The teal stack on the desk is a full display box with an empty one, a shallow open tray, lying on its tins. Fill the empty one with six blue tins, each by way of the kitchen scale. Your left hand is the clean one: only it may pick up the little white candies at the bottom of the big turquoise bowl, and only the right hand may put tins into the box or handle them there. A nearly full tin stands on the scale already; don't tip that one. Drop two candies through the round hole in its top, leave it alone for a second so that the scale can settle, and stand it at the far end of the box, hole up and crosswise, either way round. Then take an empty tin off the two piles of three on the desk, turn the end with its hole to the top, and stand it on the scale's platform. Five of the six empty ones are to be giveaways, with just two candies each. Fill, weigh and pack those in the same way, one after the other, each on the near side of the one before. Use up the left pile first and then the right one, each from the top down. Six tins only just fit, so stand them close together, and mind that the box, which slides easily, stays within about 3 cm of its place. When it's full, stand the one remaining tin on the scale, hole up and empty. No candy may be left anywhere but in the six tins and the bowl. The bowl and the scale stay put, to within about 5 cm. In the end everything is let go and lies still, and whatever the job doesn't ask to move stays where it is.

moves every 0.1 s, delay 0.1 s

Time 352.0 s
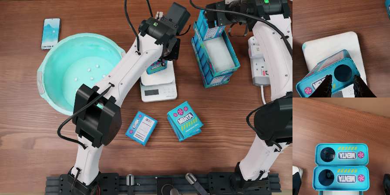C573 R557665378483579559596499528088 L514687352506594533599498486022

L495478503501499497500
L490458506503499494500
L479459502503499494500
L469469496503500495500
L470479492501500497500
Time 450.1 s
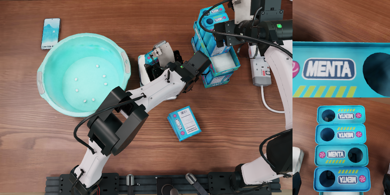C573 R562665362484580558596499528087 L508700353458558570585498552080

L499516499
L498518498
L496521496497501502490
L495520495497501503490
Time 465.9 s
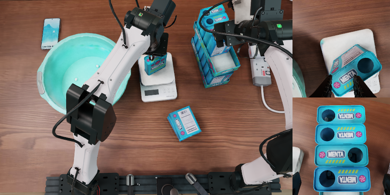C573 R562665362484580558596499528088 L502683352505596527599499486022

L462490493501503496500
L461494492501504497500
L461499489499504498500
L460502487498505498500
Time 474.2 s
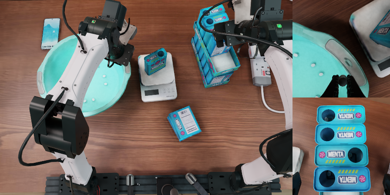C573 R562665362484580558596499528088 L482686346513597520591497458008

L533482509505499500493
L542480509506500499493
L533484507505499499493
L532486507504499499493
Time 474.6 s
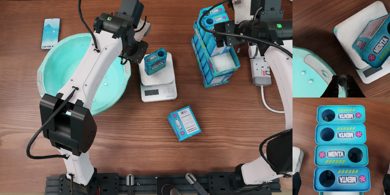C573 R562665362484580558596499528088 L493683348515596523590497456008

L534487508505500499493
L543487509506501499493
L534488505505501499493
L528491510506500498493
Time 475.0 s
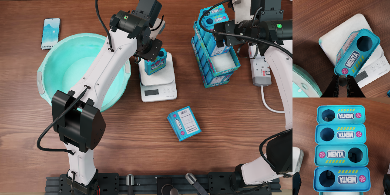C573 R562665362484580558596499528088 L504682349517595525588497453008

L523494515507499498493
L523496518508499498493
L521496513507500498493
L514498508505500499493
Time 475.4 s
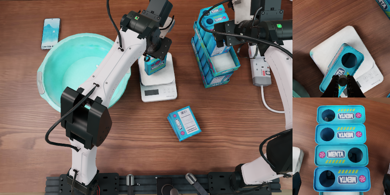C573 R562665362484580558596499528088 L510683352519594528588497452008

L509499505503499500493
L506503502
L506506501501499502493
L505508500
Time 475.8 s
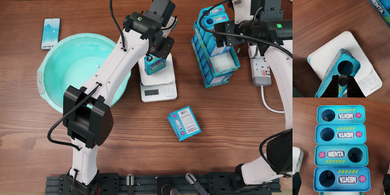C573 R562665362484580558596499528088 L511683354520593530588497452008

L504511498499499502493
L503512498499499503493
L504510498
L504507499
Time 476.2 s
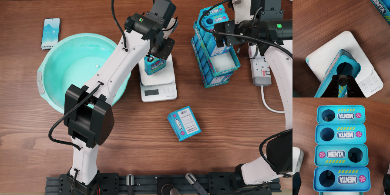C573 R562665362484580558596499528088 L511686353519594529588497452008

L504504499
L503503499
L503503499
L503503499
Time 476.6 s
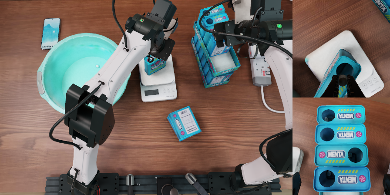C573 R562665362484580558596499528088 L512686353519594529588497452008

L503503499
L502502499
hold
hold
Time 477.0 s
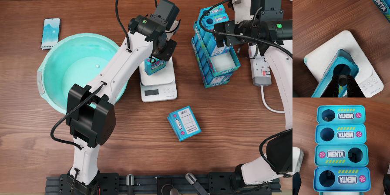C573 R562665362484580558596499528088 L512687353517594530588499453008

hold
hold
L500500500499500499515
L500500500499500499515
L500500500499500499512
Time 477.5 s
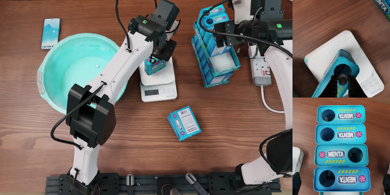C573 R562665362484580558596499528088 L512687353517594530588499453022

hold
hold
hold
hold
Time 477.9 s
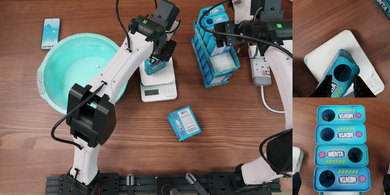C573 R562665362484580558596499528088 L512688353517594529588499453022

hold
L500489500501504501500
L501481500502507503500
L501476499502513505500
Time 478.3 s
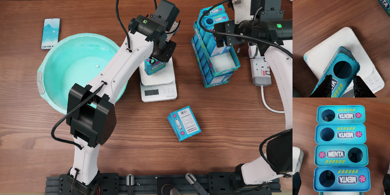C573 R562665362484580558596499528088 L511687352515595527588499452022

L500476498503518507500
L500474494505522509500
L501472492507525509500
L503481487506527510540
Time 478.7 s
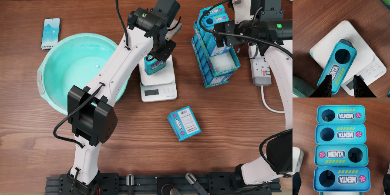C573 R562665362484580558596499528088 L510681349513596523578504437022

L501488483505527511540
L501491482506527511540
L500492481506527511527
L500490479507527510515
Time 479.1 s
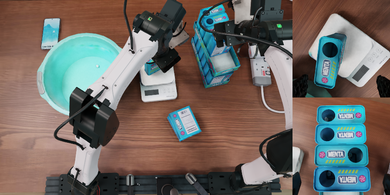C573 R562665362484580558596499528088 L511683343509598520558511420086

L499489479507526510500
L498489476507526510500
L498490476507526510500
L498491475506526510500
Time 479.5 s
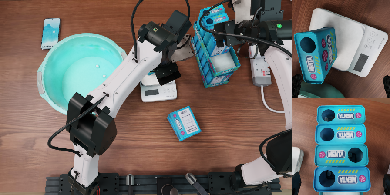C573 R562665362484580558596499528088 L511685335504598519532517407088

L498492475506526510500
L498493475506526510500
L498493474506527510500
L498493473506527510500
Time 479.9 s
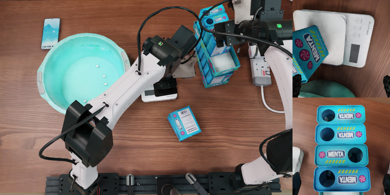C573 R562665362484580558596499528088 L511687326498598520506520402088

L498494473506526510500
L498494474505526510500
L498495474505526510500
R488499499500499499500 L498495474505526509500
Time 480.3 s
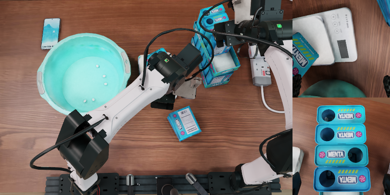C573 R562665362484580558596499528088 L511689316493598521478519404088

R476498499 L498495473505525509500
R464498496499498499500 L496494474505524509500
R456498494498497499500 L495494475504522509500
R462497495499498499500 L494494480504519508500
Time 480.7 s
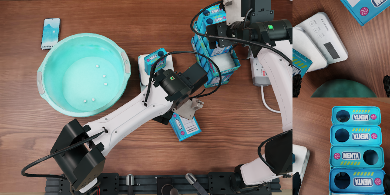C573 R553665360482581556595499532088 L511690308490597523457517411088

R462497499501498500500 L494494481503517508500
R461497501502499501500 L493495480503517508500
R457496503503498501500 L493495479503517508500
R455499502503498501500 L493494479503518508500
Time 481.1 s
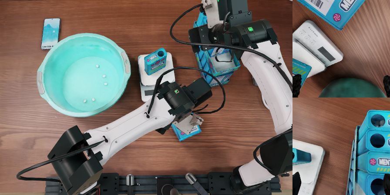C573 R540665358479581555593499537088 L511691302486596525442513419088

R455501500503498501500 L494494479503518507500
R457504498502498501500 L495494481503517507500
R458507498501498500500 L495496480503517507500
R458509498501498500500 L495497481503517508500
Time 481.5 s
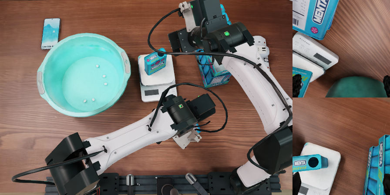C573 R525667356476580555591499542088 L511691295483595528429508430088

R458510499501498500500 L495498481502517508500
R464517497500498500500 L497496483503517507500
R471522497500499499500 L498495485503515506500
R478526496499499499500 L498494487503514504500
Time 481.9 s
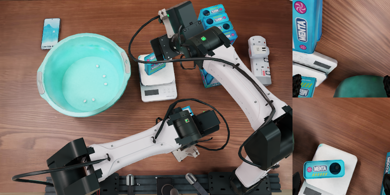C573 R513672355473580554589499546088 L511692289480593530418501443088

R483530494497499497500 L498494489503512503500
R488529494496500497500 L497494492503509502500
R490525496497499498500 L499493491504509502500
R492521496 L500493490504509502500
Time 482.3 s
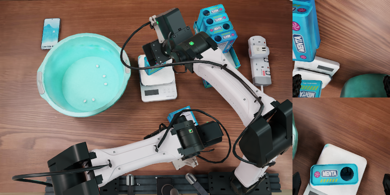C573 R509678354473581552588499548088 L512692286481592533413499450088

R492520496499498499500 L500492489504510502500
R492520495498497499500 L499493491503509501500
R492520495498497499500 L498493493503508501500
R492518495498497499500 L498493494503507501500
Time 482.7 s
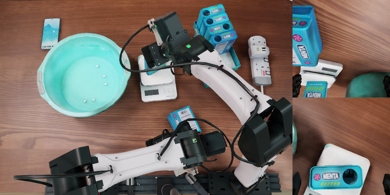C573 R508681354472581552588499548088 L514692282481592535410498457088

R493518496499497499500 L497493496503505500500
R493518496499497499500 L496493499503504500500
R494516495499497499500 L495493500503503500500
R494514495498497499500 L495493500503503500500
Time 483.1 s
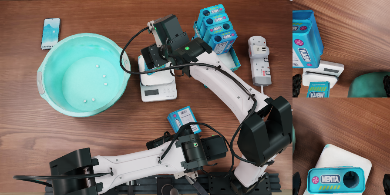C573 R508684355472580553588499548088 L514692281482591536409498459088

R494511495498497499500 L495493500502502500500
R494510495498497499500 L495493500502502500500
R494510495498498499500 L497494501
R494510495498498499500 L498497500
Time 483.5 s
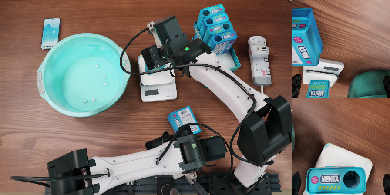C573 R508685354472581552587499549088 L513690281483591538408499460088

R495508496
R497505497
R499502499
hold
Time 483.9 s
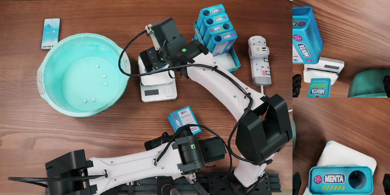C573 R507687353472582550587499550088 L513690281482591538408499461088

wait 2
R499507500
R499514500
R500514498
R501515498
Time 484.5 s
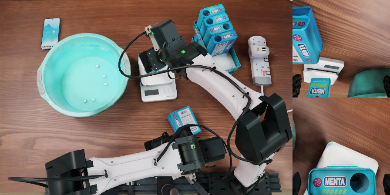C573 R506690353471581551587499550088 L513690281482591538408499461088

R500512500
R500512500
R501512499
R501508499
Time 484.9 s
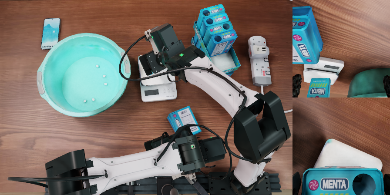C573 R506694353471581551586499550088 L513690281482591538408499461088

R501507500
R500507501
R501509500
R501509500
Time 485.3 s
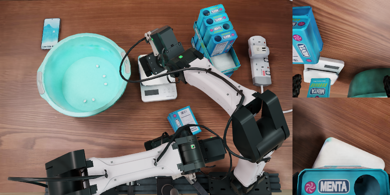C573 R506696353471581551586499550088 L513690281482591538408499461088

R501506500
R501502500
hold
hold
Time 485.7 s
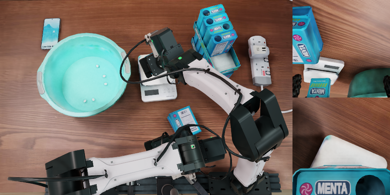C573 R506698353471582550586499550088 L513690281482591538408499461088

hold
R500499501501500500460
R500499501501500500460
R501499500500500500460
R501499500500500500460
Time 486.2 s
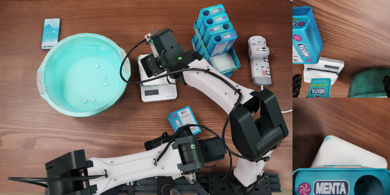C573 R506698353471581551586499550080 L513690281482591538408499461088

R501499500500500500460
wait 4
R504485504502502500490
R507471508503504501490
R508464510504504502490
R516457505505506502490
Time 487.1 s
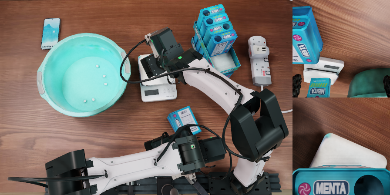C573 R507698352473583548586499550080 L513690281482591538408499461088

R524449500505507502490
R531444498506509502490
R532444495507507503490
R532450489506505504490
